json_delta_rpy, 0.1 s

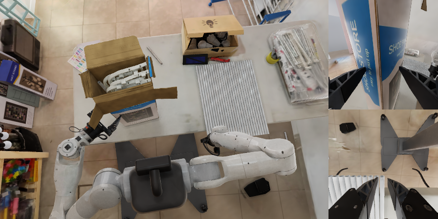R 146 -344 32, 0 -1 -100, 2 100 -1, 23. L 333 174 362, 61 -77 -18, -78 -62 0, 80. Camera 84 -41 1325, 23 -3 -97, -15 -99 0

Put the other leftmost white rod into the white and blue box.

{"right": {"position": {"x": -0.4, "y": 1.2, "z": -3.7}, "rotation": {"roll": 0.1, "pitch": 0.1, "yaw": -0.1}}}
